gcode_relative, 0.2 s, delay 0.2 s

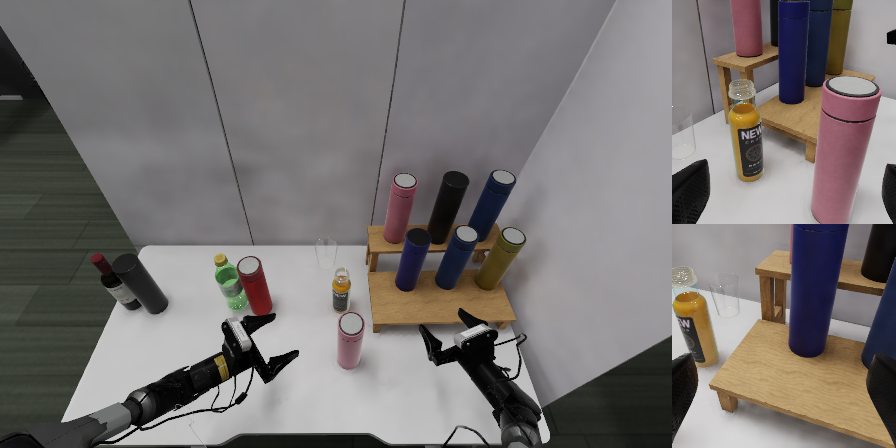R 307 -308 227, 89 39 -25, 40 -92 -1, 97. L 275 56 219, 57 -79 -24, -81 -59 2, 97. Camera -48 -63 962, 66 0 -75, 1 -100 1

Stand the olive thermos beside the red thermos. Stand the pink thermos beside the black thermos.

T1 G91 G1 X30.0 Y-42.1 Z-0.6 A-0.1 B-0.2 C-7.1 S97.6
T2 G91 G1 X-6.2 Y-26.3 Z-13.8 A-0.2 B-0.4 C-0.5 S97.6
